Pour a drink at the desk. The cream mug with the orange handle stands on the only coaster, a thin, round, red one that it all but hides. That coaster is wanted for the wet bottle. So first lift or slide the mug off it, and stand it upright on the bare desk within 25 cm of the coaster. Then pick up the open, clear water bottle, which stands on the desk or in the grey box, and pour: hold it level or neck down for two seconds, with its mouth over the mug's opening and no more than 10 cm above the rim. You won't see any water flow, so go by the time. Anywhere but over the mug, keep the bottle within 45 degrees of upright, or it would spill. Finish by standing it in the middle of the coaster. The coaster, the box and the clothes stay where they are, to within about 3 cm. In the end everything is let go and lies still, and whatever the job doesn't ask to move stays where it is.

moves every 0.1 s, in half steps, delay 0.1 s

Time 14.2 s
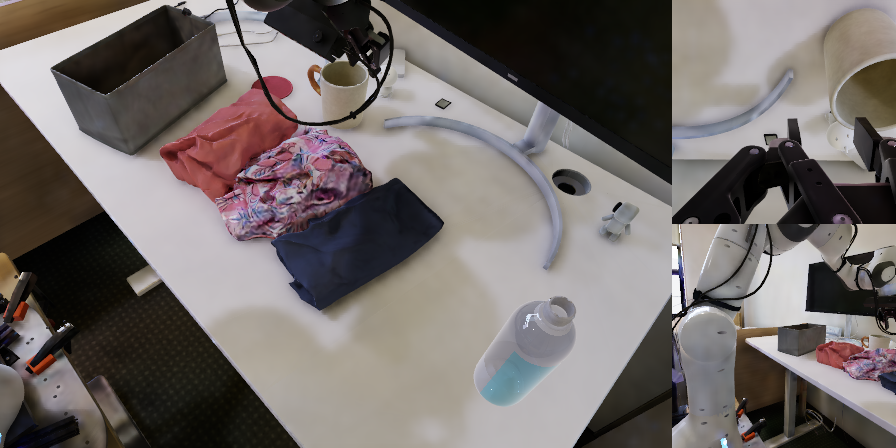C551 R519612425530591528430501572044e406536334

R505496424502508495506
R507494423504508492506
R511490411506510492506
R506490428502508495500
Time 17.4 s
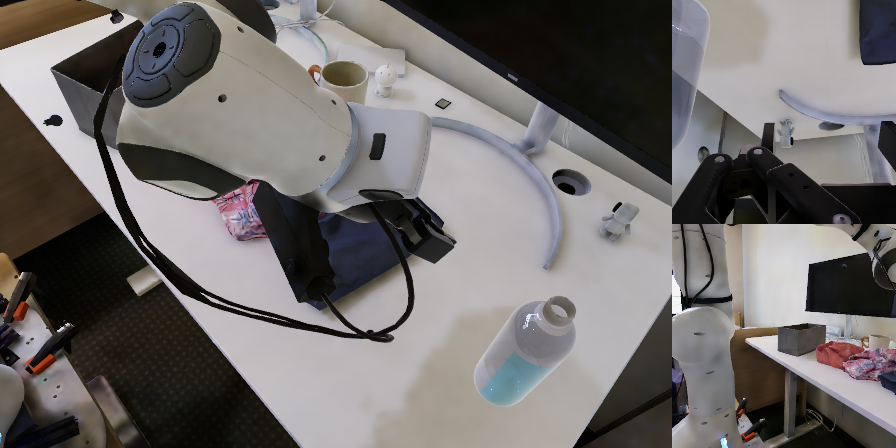C551 R533604332562574526459502591076e386522308

R521492433504506492500
R524490430504506492500
R526492418503508490500
R526490437502506493500
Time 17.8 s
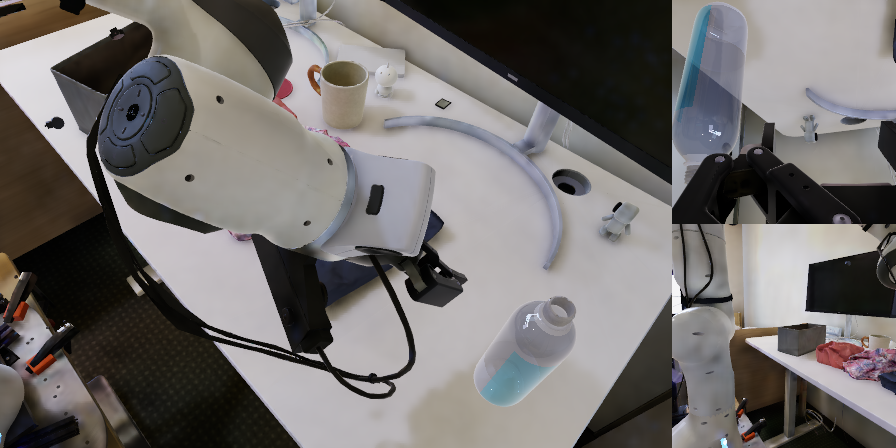C551 R535605320566571525463501593075e386522307

R528492435503506490508
R531494438503506490508
R535494437503506490506
R536492451500504494500
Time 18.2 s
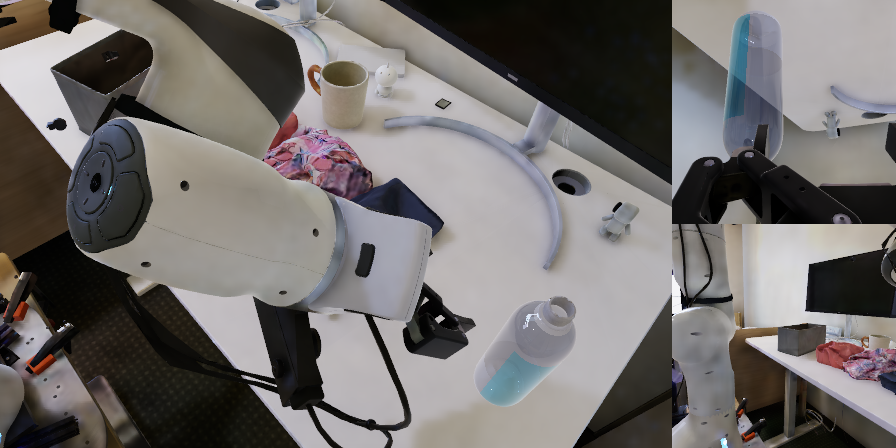C551 R535605309569568524467500594084e386522306

R539492461500502494500
R542492468500502494500
R542494470502502495500
R540494471
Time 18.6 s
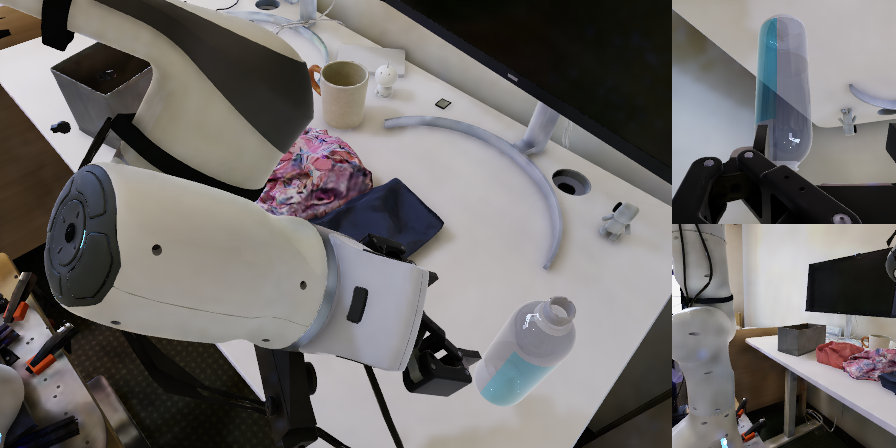C551 R536606302571567522470500595084e387522305

R540494475
R538492482501498496500
R537492485
R538492487502498495500
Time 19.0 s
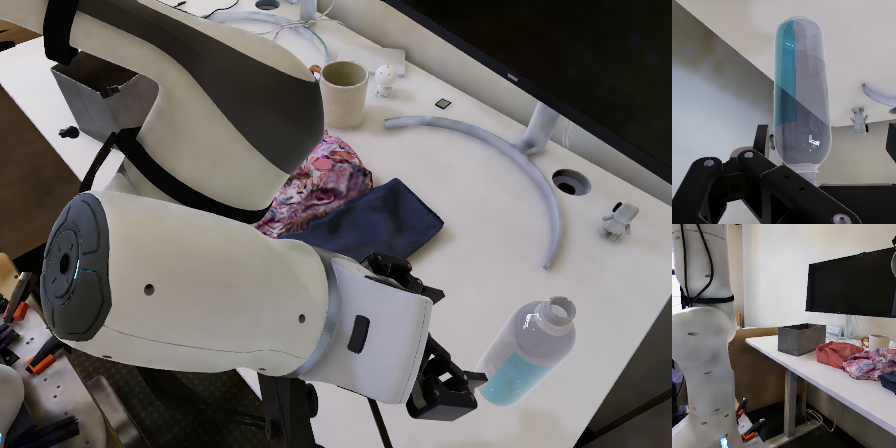C551 R536606298572566521472501596084e388523305

R537492485
R537490491
R537488495
R534488501
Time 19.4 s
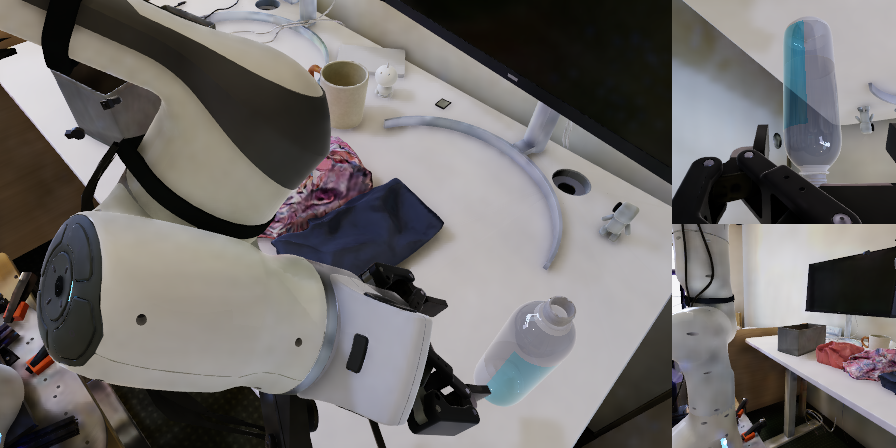C551 R537607295573565520473501596084e389523305

R533488503
R533488503
R533488503
R530490502
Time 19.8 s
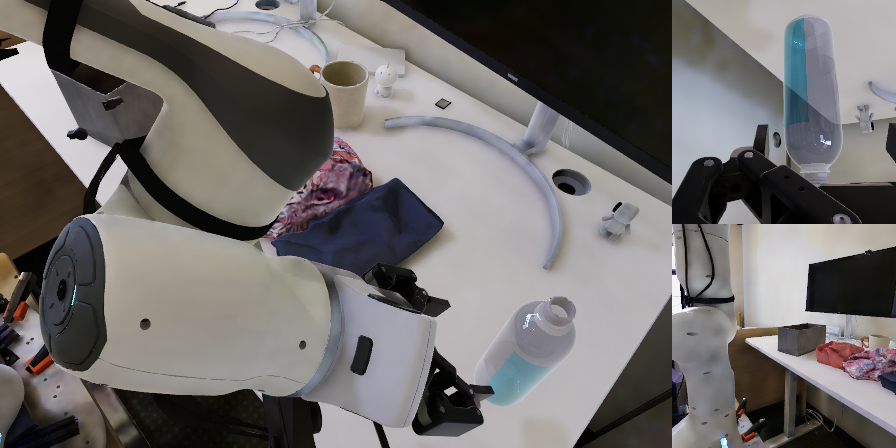C551 R538606296573565521472500596084e390523305

R524494502
R514496503
R505498502
hold
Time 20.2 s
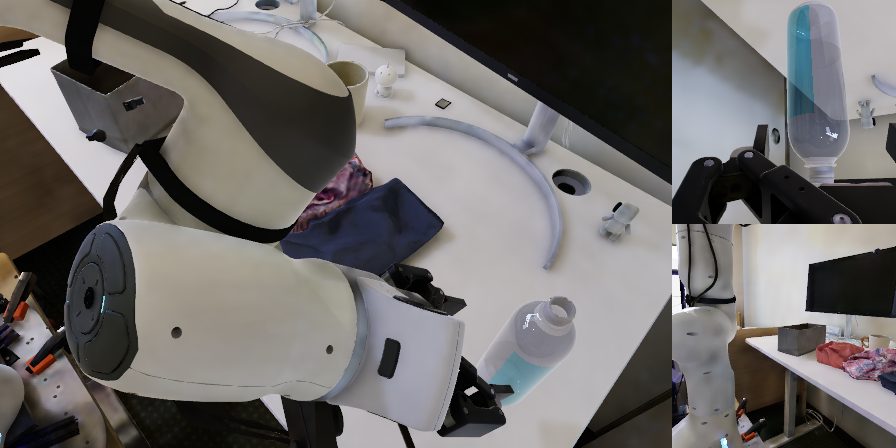C551 R542606295573564522471500596084e392524305

R496498501
R494498502
R494498502
R494498502
R494498500
R494498500
R494498500
R494498500
R512508509
R528518518
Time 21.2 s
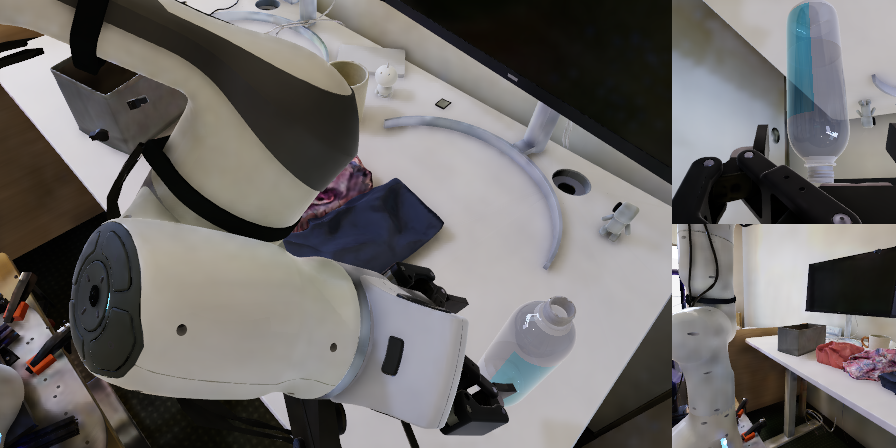C551 R542605296573564522471500596084e393524306

R549528523
R568536524
R580540520
R581540518
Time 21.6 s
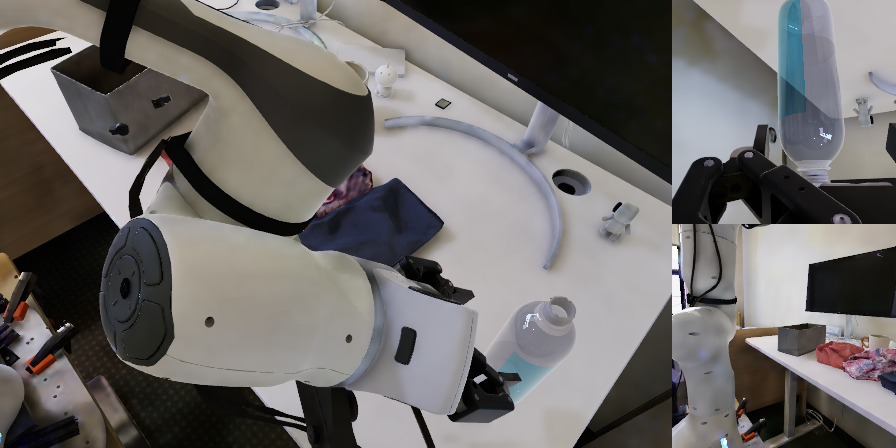C551 R545607299574564523471499596084e396525307

R568534512
R560528508
R551522507
R547518507
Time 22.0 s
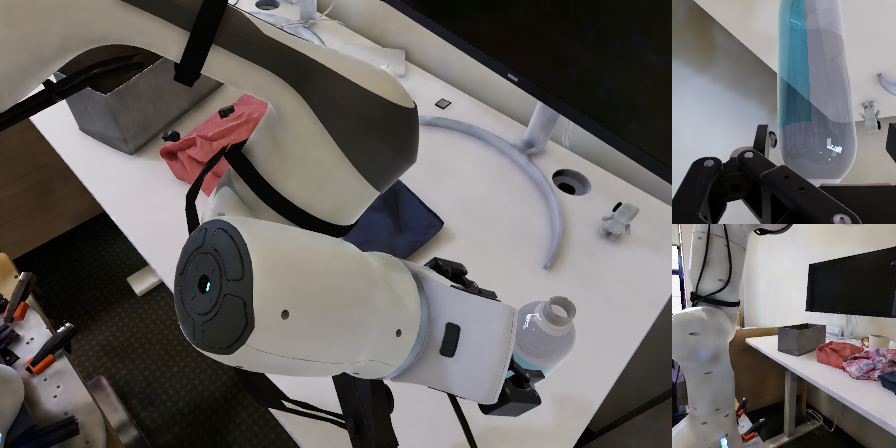C551 R553611301573564522471500596084e404529310

R541518509
R536518506
R534518507
R534518505
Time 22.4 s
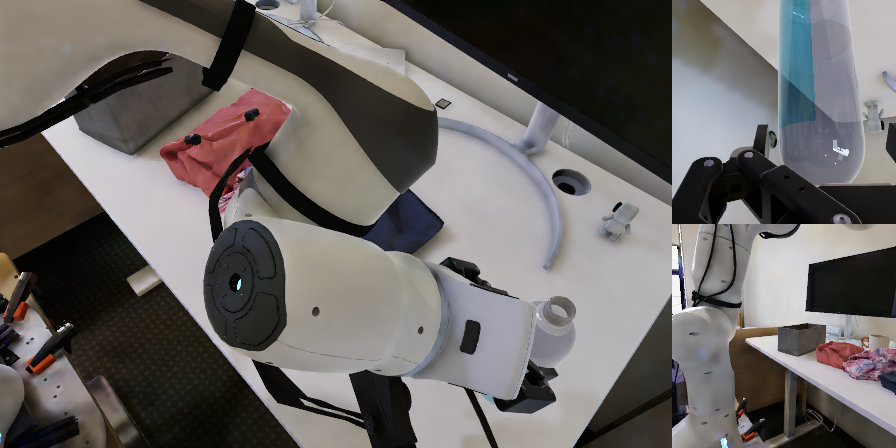C551 R556612302573564522471501596084e407530311

R534518507
R532518506
R527516503
R522514501
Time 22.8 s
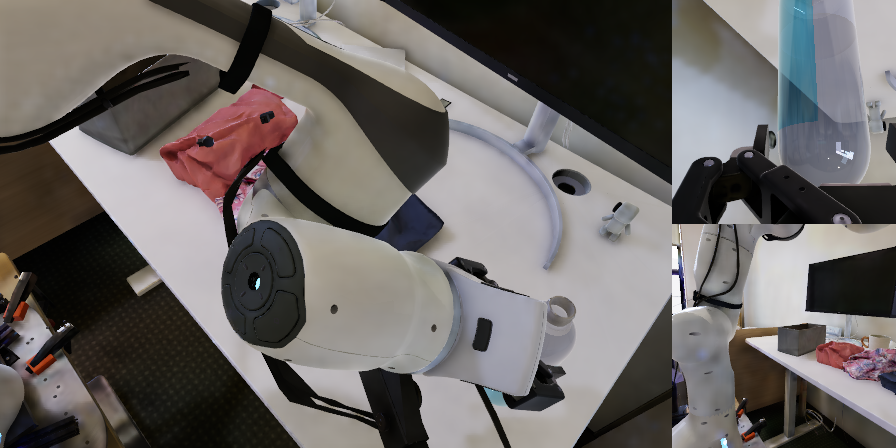C551 R559613303574564522471501596084e409532312

R517512500
R515512501
R513510500
R510508499
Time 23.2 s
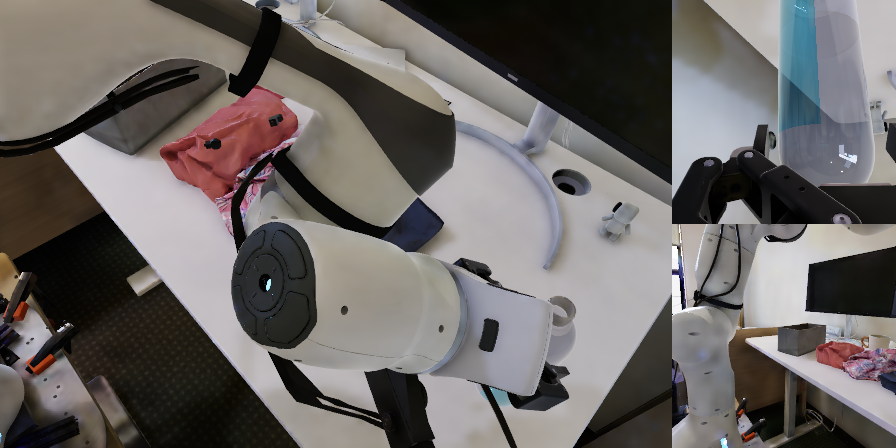C551 R560614303573564522471501596084e411533312

R506504500
hold
hold
hold
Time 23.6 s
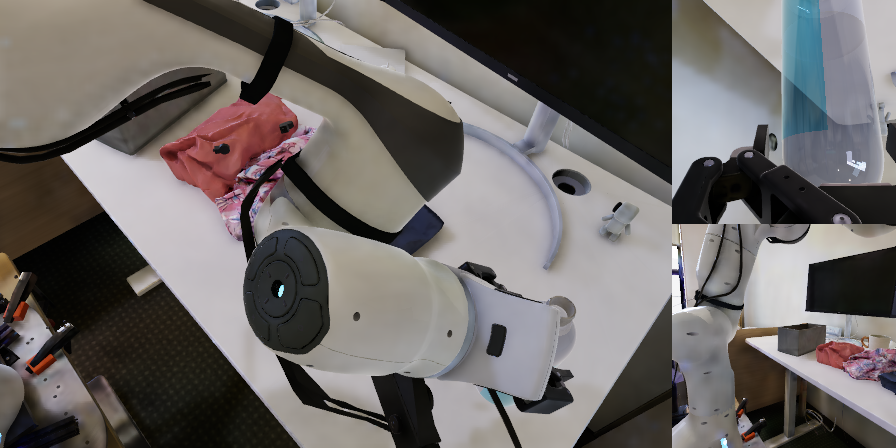C551 R561615303573564522471501596084e412533312

hold
hold
hold
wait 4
R496500499500500500460
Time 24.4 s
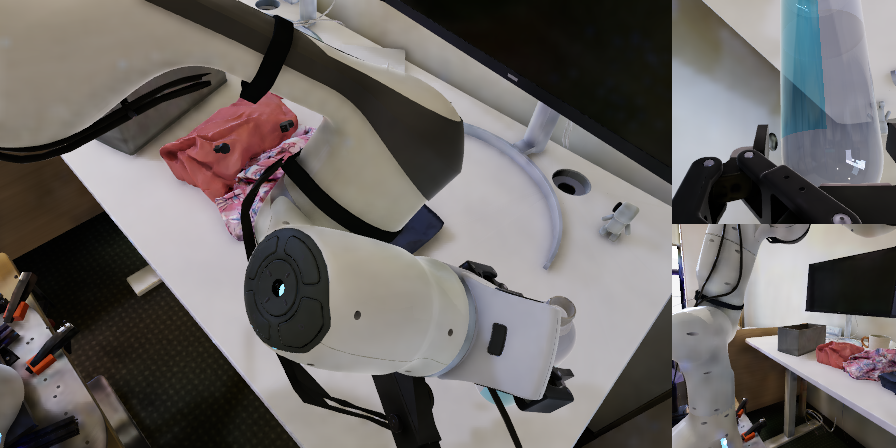C551 R561615303573564522471500596084e412533312

R496500499500500500460
R496500499500500500460
R496500499500500500460
R496500499500500500460
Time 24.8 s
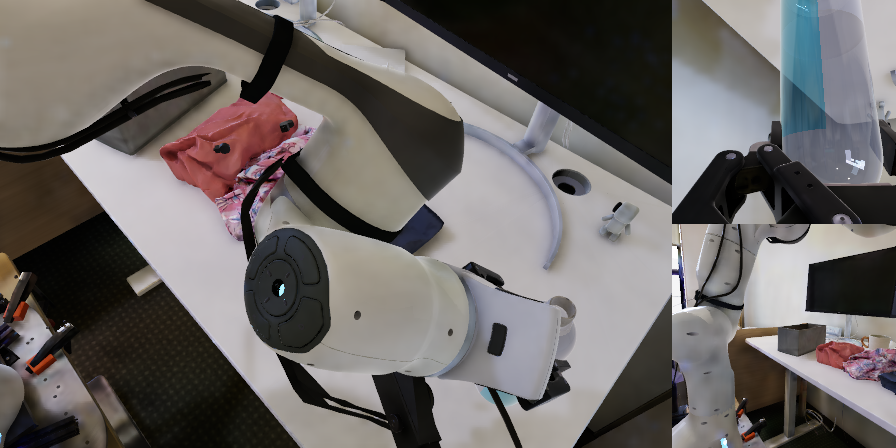C551 R561615303573564522471500596065e412533312

R496500499500500500460
R496500499500500500460
hold
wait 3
R498476501
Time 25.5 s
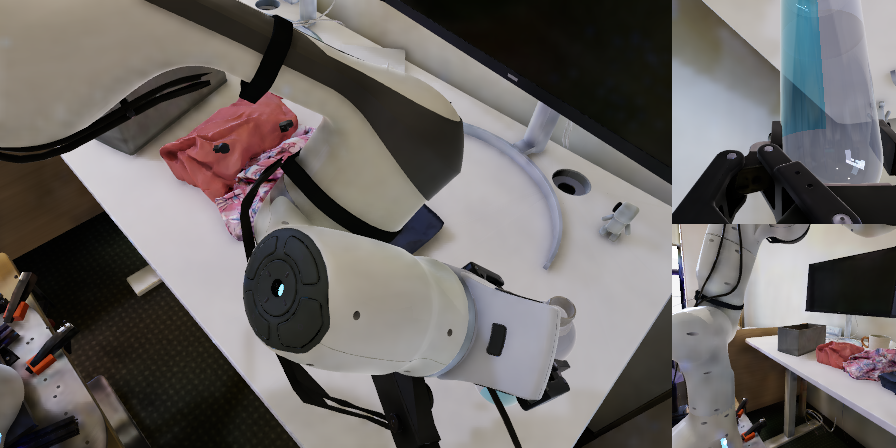C551 R561615303573564522471500596065e412533312

R500452500
R508428529496494499490
R514412557493488498490
R516420581493482498490
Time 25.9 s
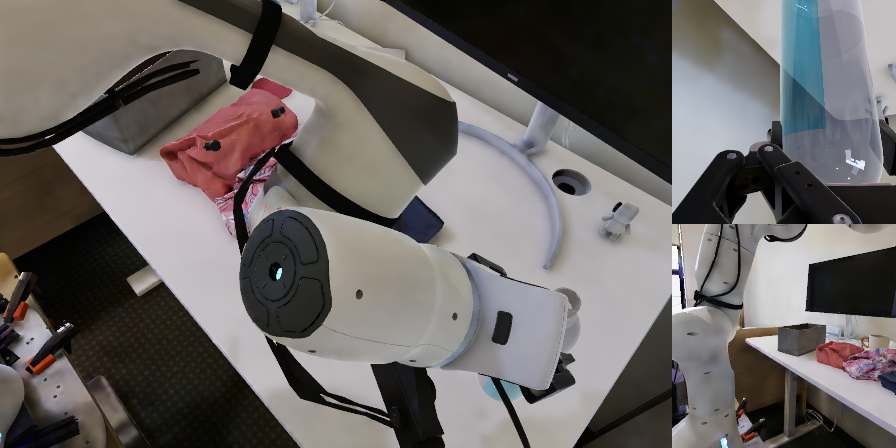C551 R561610304573564522470501595065e410532312

R520436593490478497490
R525452593489478498490
R524468561491484499490
R527472563490484497490
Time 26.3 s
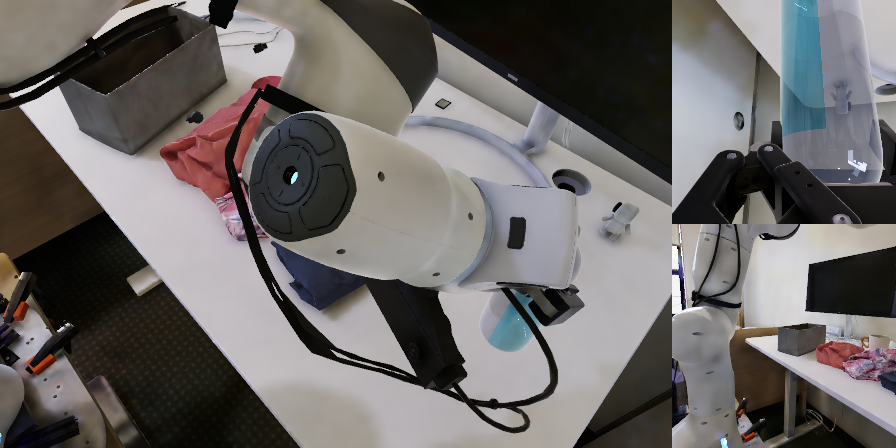C551 R562602318571565528460505591065e407531313

R528472566490482497490
R532468582488480496490
R530474566490484497490
R530476572489484498490
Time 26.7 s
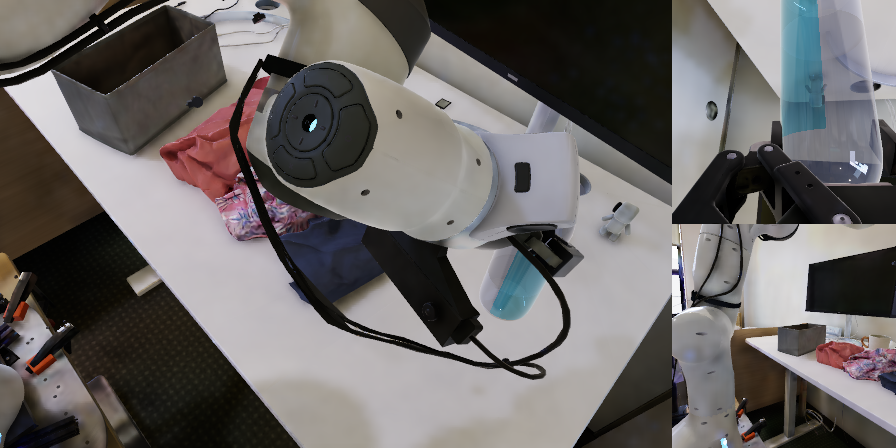C551 R562598328569565532452509587065e407531315

R531478576489482498490
R532478589486478497490
R531482570490484495490
R530484572488484496490
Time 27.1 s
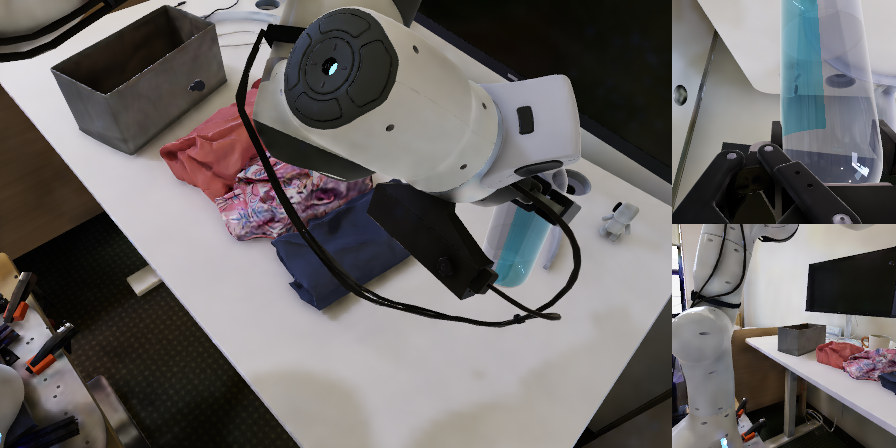C551 R562596340566566536443513581065e407531317

R528484577486480497490
R525482589486478497490
R526484572488482496490
R523486575488482496490
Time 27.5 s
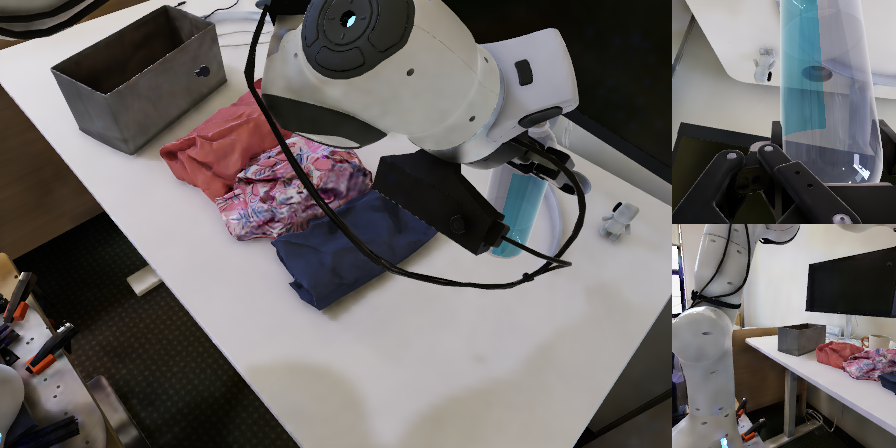C551 R562594351563567539436517575065e408532319

R518490579486480497490
R515490590485476495490
R519490572488482496490
R516494573487480494490
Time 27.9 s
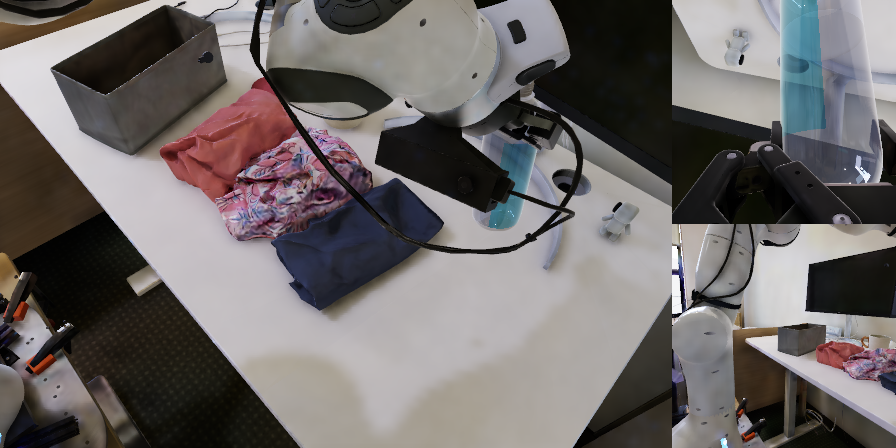C551 R561593362560568542429521567065e408533321

R511496577485478495490
R506498589483474493490
R510496571485480495490
R505498575487480492490
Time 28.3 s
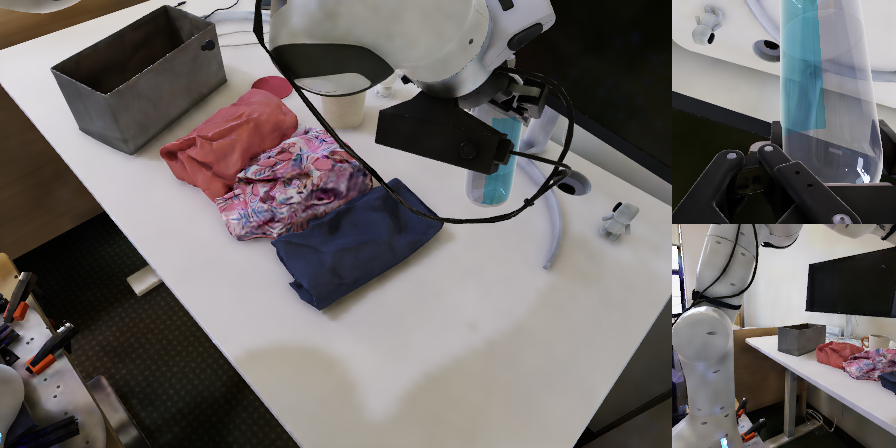C551 R558593373556569545423525558065e409533323

R502502576485478493490
R495506587485474493490
R501504568487480494490
R497506569487480494490
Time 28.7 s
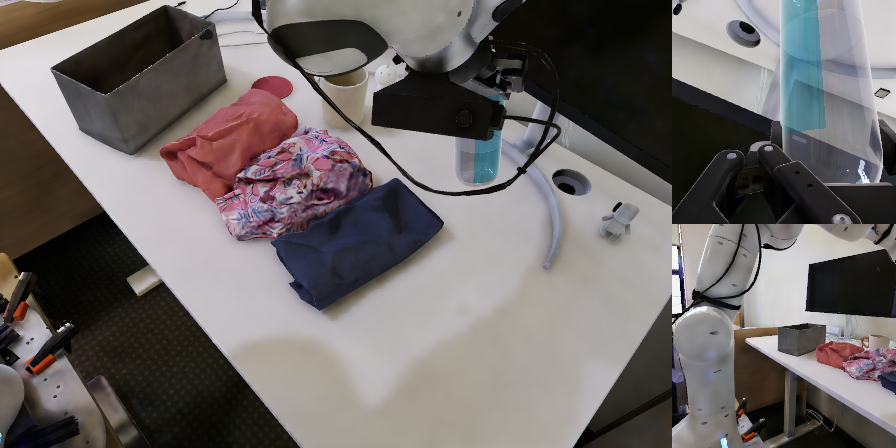C551 R555593384552571547418528549065e409534325

R491510571485478493490
R485512582483474493490
R494508566487480494490
R489510565487480494490
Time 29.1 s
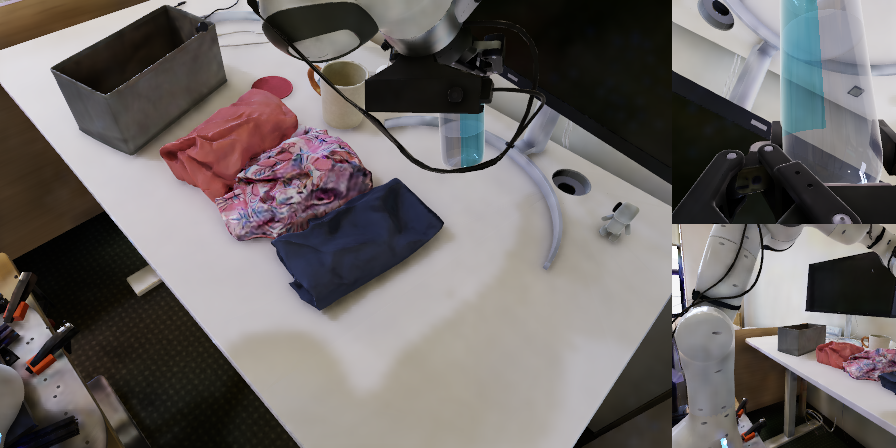C551 R550595394548572549413531539065e408534327

R486514567487478492490
R476520575485476493490
R486516560487482494490
R479520559487482494490
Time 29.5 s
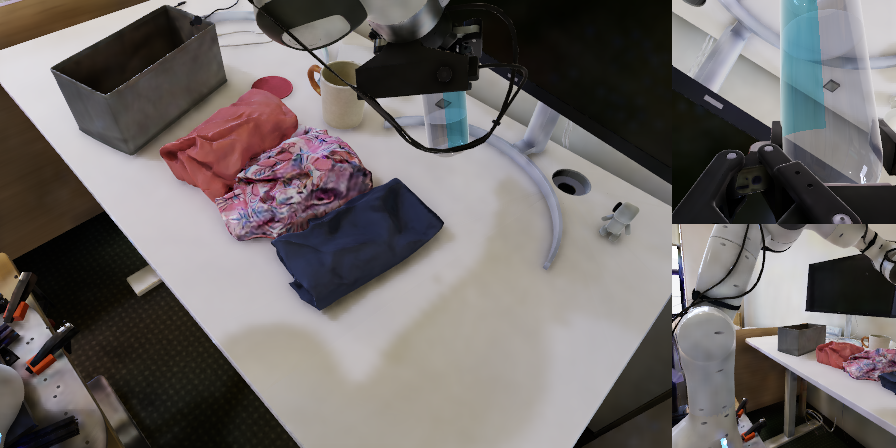C551 R544597404545574550411534529065e408535329

R472524559487480494490
R463530564487478492490
R473524550489482493490
R470528547487484494490
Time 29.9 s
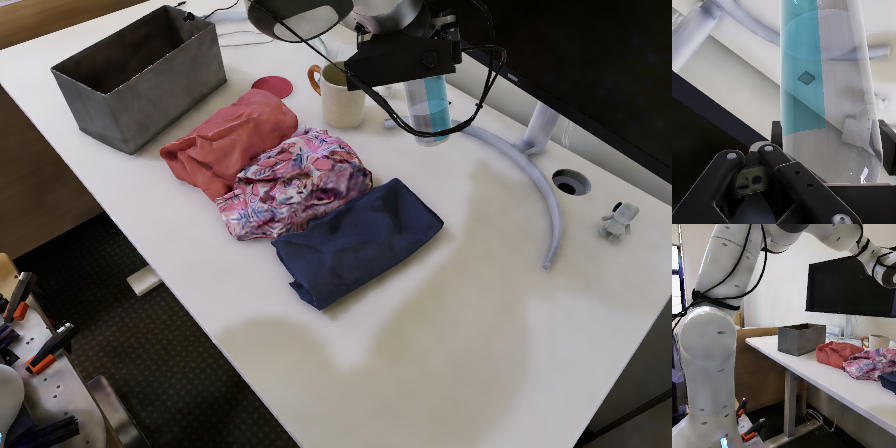C551 R538600413540576551409536519065e407535331

R472528542487486492490
R471530542488488490490
R482522534490492491490
R487520528492494488490
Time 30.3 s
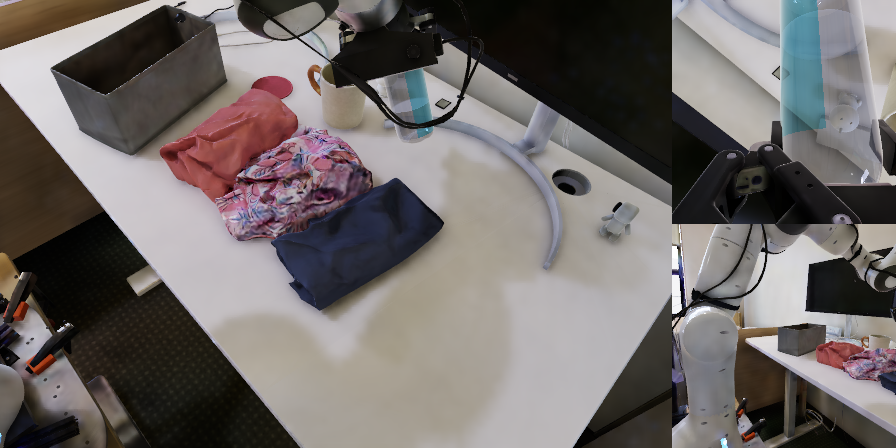C551 R531605420537578551408537511065e406535333

R493518522492496488490
R496518518491498486490
R496516518492498488490
R497514516494500489490
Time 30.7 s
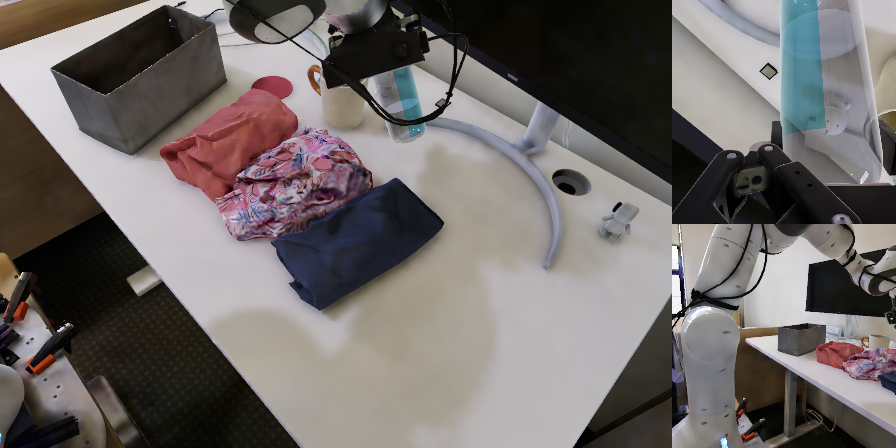C551 R528608423538578549409540507065e405535334

R501510515494502489490
R504510511494504489490
R504508511495504491490
R504508511495504491490
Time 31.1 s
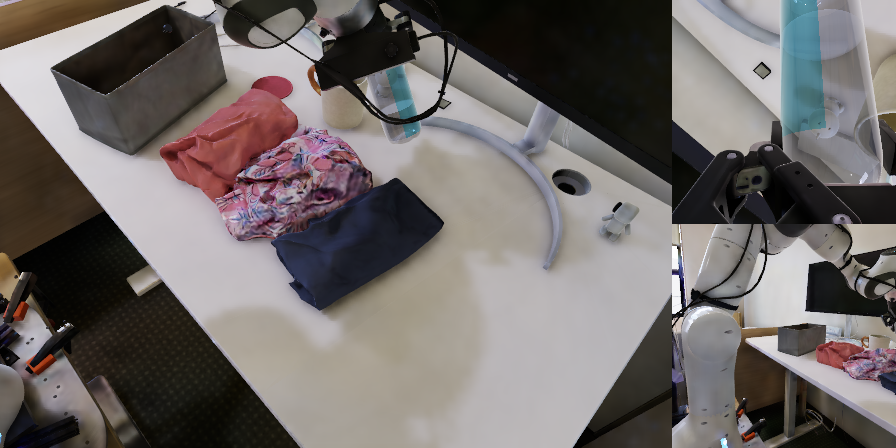C551 R526610425539579548410542505065e404535335

R507504508497504491490
R512500504497504492490
R513498502498504494490
R517496500498504494490
